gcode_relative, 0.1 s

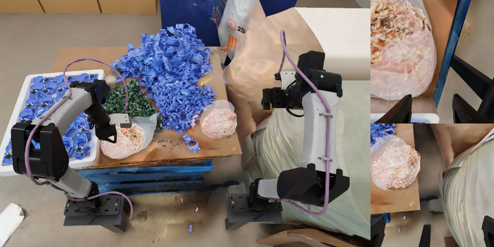R 273 -358 761, 47 -1 -88, -1 -100 0, 90. L 236 246 595, -12 -17 -98, -95 -28 16, 38. Camera -192 -11 1335, 55 -3 -83, -2 -100 3

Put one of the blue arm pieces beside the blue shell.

T2 G91 G1 X-3.6 Y9.0 Z0.3 A-0.1 B0.1 C2.4 S37.2
